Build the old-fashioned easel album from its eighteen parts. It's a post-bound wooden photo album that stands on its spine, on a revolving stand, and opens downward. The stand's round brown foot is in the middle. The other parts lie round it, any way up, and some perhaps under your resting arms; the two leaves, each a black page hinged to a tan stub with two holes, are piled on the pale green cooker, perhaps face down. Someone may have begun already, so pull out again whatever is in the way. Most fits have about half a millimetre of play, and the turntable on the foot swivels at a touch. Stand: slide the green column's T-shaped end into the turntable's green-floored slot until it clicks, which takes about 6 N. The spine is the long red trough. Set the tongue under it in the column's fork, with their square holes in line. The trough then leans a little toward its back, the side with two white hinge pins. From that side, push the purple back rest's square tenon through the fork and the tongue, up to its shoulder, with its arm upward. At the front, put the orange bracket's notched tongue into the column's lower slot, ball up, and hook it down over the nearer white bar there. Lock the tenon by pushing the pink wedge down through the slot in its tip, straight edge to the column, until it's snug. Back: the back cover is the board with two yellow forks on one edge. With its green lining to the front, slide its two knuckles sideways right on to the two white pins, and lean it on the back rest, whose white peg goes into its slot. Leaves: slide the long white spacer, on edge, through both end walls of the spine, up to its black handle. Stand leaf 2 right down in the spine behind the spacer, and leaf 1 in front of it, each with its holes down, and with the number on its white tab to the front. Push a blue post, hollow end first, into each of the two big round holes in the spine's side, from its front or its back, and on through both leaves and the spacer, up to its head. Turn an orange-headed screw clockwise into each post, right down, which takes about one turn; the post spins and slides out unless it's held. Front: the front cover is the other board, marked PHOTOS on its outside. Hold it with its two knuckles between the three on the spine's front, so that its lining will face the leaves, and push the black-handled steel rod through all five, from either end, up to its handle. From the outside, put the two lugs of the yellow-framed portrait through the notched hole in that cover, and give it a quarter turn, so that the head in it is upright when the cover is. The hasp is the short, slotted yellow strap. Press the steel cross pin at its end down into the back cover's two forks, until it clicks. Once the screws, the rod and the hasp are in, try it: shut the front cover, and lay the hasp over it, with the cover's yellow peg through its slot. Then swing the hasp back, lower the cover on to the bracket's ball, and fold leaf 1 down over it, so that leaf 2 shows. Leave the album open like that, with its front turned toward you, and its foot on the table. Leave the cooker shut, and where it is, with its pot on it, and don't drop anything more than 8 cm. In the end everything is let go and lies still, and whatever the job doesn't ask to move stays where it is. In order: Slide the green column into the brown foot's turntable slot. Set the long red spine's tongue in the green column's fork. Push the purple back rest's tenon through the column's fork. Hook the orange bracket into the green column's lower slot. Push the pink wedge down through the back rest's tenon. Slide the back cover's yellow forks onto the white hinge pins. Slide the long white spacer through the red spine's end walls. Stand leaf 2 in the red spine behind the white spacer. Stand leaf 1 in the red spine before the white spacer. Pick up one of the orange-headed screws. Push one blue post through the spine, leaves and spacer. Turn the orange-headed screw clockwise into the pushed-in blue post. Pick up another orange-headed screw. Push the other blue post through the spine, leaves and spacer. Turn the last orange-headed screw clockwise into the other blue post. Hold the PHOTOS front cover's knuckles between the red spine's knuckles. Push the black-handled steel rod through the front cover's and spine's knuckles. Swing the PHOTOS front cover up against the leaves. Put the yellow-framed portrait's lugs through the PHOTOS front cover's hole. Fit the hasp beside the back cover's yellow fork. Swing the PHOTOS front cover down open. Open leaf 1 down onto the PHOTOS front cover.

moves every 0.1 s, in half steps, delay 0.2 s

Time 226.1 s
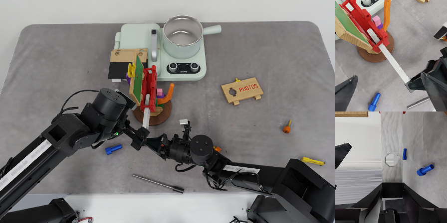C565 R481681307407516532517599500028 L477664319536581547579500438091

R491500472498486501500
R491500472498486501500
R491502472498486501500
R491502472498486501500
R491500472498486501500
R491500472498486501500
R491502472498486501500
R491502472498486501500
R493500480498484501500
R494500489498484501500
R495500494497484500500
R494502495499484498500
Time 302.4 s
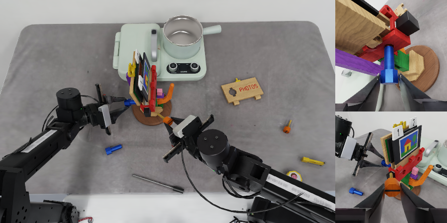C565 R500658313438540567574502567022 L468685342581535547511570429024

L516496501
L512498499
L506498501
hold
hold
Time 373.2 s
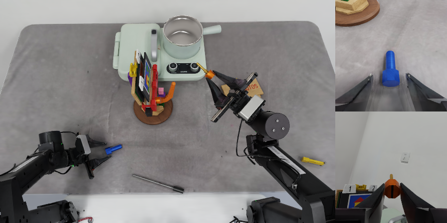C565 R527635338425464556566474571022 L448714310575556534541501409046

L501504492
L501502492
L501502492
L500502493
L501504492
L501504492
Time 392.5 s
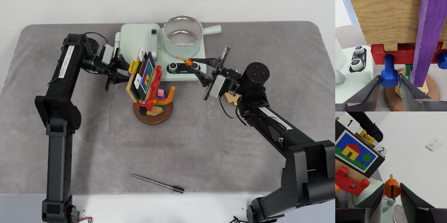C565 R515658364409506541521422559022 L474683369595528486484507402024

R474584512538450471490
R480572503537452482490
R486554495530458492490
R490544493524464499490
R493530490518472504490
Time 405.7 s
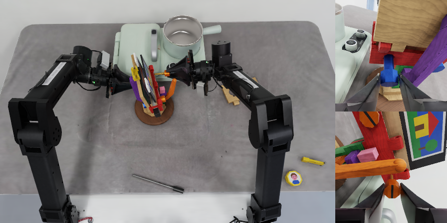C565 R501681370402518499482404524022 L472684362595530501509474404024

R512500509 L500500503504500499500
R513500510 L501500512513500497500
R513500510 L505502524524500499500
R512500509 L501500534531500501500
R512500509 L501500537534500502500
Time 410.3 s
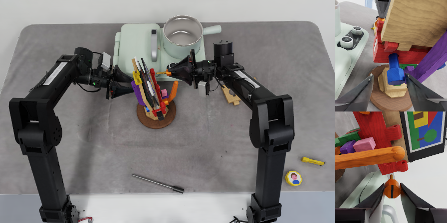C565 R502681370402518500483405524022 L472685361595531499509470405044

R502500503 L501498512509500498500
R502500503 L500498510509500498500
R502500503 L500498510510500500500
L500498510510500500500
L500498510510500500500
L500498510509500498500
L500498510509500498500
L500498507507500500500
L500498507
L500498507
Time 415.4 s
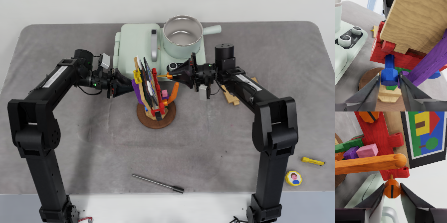C565 R503681367402518501483404524022 L473684360596526500511458410024

L500500500500500500495
L500500500500500500506
hold
hold
hold
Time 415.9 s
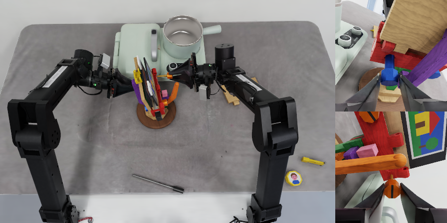C565 R503681367402518501483404524022 L473684360596526500511458410024

hold
L499498498499500506500
L499496498496498511500
L503498500503496510500
L504498502512496509500
L507500502516496505500
L506500505516496505500
L508500507516496505500
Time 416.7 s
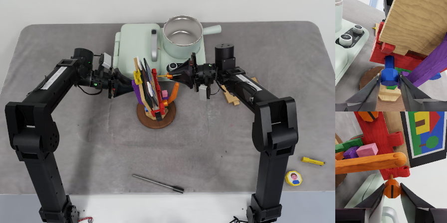C565 R503681367402518501483404524022 L474683359595531503515463409024

L509500505516496505500
L506500505514496505500
L506500505514498505500
L502502503508498504500
hold
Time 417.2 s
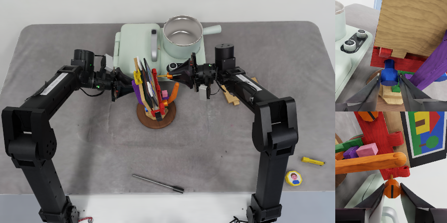C565 R503681367402518501483404524022 L476683359594533509518473405024

hold
hold
hold
hold
hold
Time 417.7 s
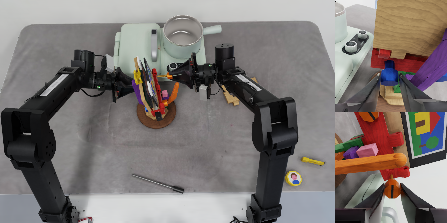C565 R503681367402518501483404524022 L476683360594533510519475405024

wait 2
L503500500503500500500
L507498502507500502500
L510498503510500503500
L511498501511498501500
L511498501511498501500
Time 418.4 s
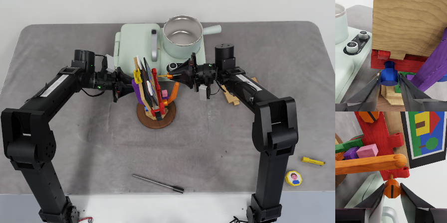C565 R503681367402518501483404524022 L477683360593534511519479404024

L512498503510498503500
L511498504508500501500
L510498503506500501500
L508498501
L508498501
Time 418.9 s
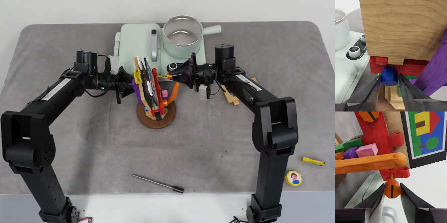C565 R503681367402518501483404524022 L478682360593535515521486403024

L507498502
L507498502499500498500
L507498502
L507498502
L506498501
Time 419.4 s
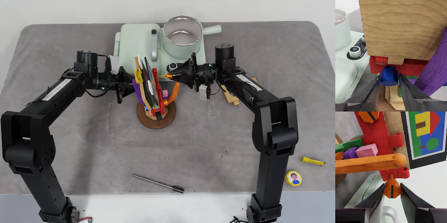C565 R503681367402518501482404524022 L479682360592535516522485404024

L506498501
L506498501
L506498501
L506498501
L506498501
L506498501
L503498500
hold
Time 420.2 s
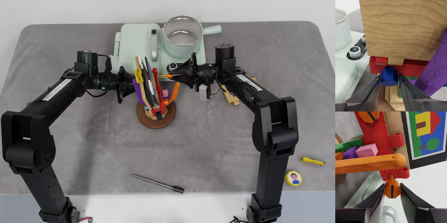C565 R503681367402518501482404524022 L479682361592535516522485404024

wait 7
L503498500489504499500
L503498500478508497500
L503498498472506496500
L499500496471504495500
L499500496489502499500
L500500497506500501500
L503500498521496504500
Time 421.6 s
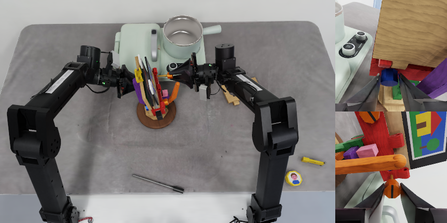C565 R503681368402519502482405524022 L480682361594534506517470406024

L504500499528494506500
L503500500526496505500
L503500500524496505500
L501500502510498503500
L500500500496502501500
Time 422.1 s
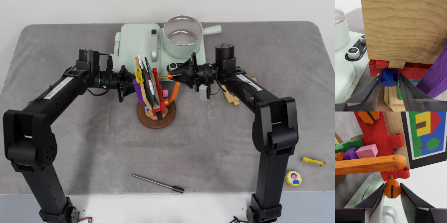C565 R503681367402518501482404524022 L480682361592535516521487403024

L500500500493502500500
hold
hold
hold
R512498496 L502500499500500500490
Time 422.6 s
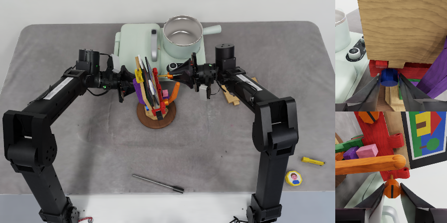C565 R503681367402518501482405524022 L480682361592535515521485403024

R524498492
R533498490496500501490 L503500500500506500490
R539500495493502500490 L502500503500510500490
R533506497474510500490 L503500500497512500490
R524510495454514500490 L503500500498514501490
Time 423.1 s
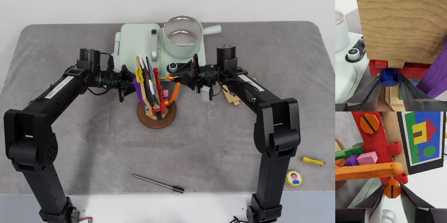C565 R505680364401517498483405525022 L481682361593535512518486403024

R515508496448516502490 L503500500500514500490
R512504499451516502490 L500500500499514498490
R511500504470512500490 L500500500499514498490
R511500511486508498490 L502500499497514500490
R513502513496508498490 L502500499498512501490
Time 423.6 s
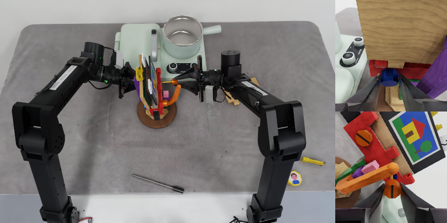C565 R507681360401514499488417555022 L482682363593536501506486401024

R513504513498508497490 L500500497499512498490
R513504513499506498490 L498500497499508498490
R513504513499506498490 L498500494
R513504513500506497490 L496500495
R513504513500508497490 L496500495
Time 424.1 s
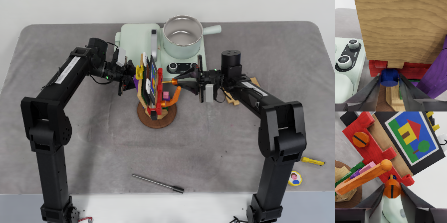C565 R507680360401514499488419557022 L483682363593536494499487401024

R510506513500508497490 L496500495
R511506514500508497490 L496500495
R511504514500506497490 L496500495
R511506514500506497490 L496500495
R513506513500506497490 L496500495
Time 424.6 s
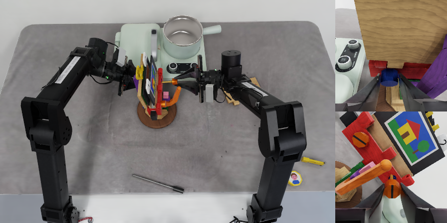C565 R507680360401514499488419557022 L483682363593536494499487401024

R511506511500506497490 L498500497
R511506511500508497490 L498500497
R513506513500508497490
R511506514500508497490
R511506514499506496490
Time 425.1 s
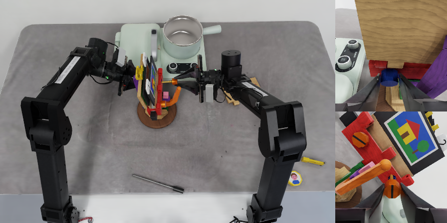C565 R507680360401514499488418557022 L483682363593536494499487401024

R513506513499506496490
R513508513500508497490
R513508513500508497490
R514506515500508497490
R514506515499508496490
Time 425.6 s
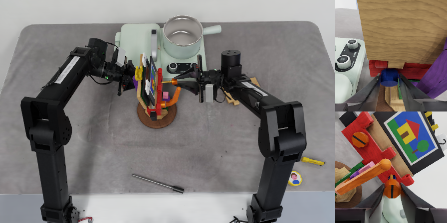C565 R507680360401514499488418557022 L483682363593535494499486401024

R514506515499508496490
R512506516500508497490
R512504516500508497490
R512504516500508497490
R513506513499508496490
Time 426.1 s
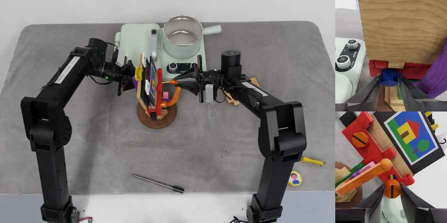C565 R507680360401514499488418557022 L483682363593535494499486401024

R514506515499508496490
R514506515500508497490
R512506516502508496490
R512506516500508497490
R514506515500508497490
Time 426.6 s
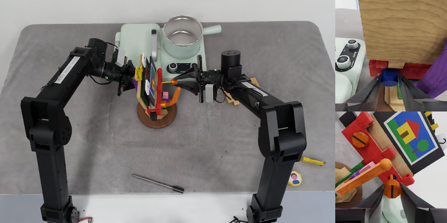C565 R506680360401514499488419557022 L483682363593535494499486401024

R514506515500508497490
R513508513499508496490
R514508515499508496490
R514508515499508496490
R514506515500508497490
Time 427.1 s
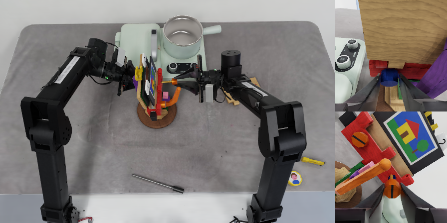C565 R507680360401514499488419557022 L483682363593535494499486401024

R512506516500508497490
R518504517502508496490
R522506519501510494490
R523506523502514493490
R522508529504518492490
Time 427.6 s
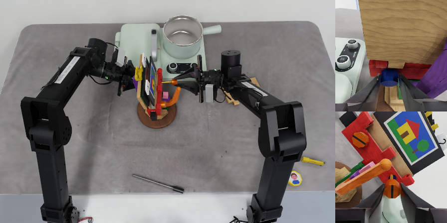C565 R507680360401514499488419557022 L483682363593535494499486401024

R520506525504516495490
R516508521501512494490
R516506518499510496490
R516506518499510496490
R516506518502508496490
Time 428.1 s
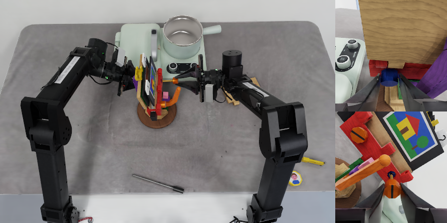C565 R507681361401516502488418556022 L483682363593535494499486401024

R516506518502508496490
R516506518502508496490
R515506516499510496490
R516508518499510496490
R518508517500510497490
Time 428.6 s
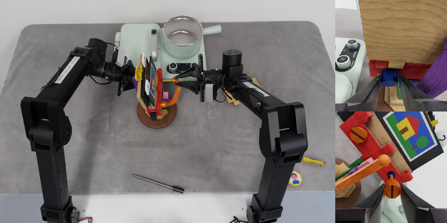C565 R507680361401516502488418556022 L483682363593535494499486401024

R518506517500508497490
R515506516499508496490
R515506516499508496490
R517508515500508497490
R515506516502508496490
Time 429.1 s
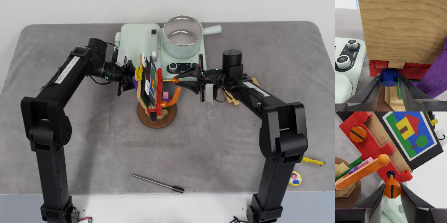C565 R508680362401516502488418556022 L483682363593535494499486401024

R515506516500508497490
R517508515526504495490
R517508515554500494490
R515508516575496493490
R515508516585494493490
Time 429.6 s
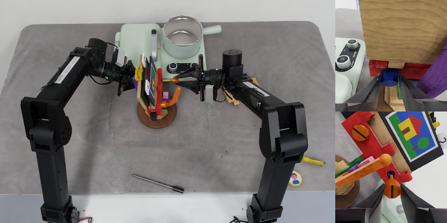C565 R508680362401516503487411543022 L483682363593535494499486401024

R516508518590492492490
R518512517590492492490
R517514515582494492490
R515512513575494493490
R515510516546500495490
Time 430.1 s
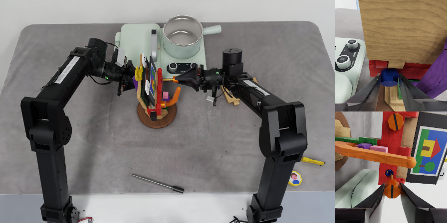C565 R508680363401516503483404476022 L483682363593535494499486401024

R517510515519504495490
R517512515505506496490
R514512515502506496490
R514510515500508497490
R517510515499508496490
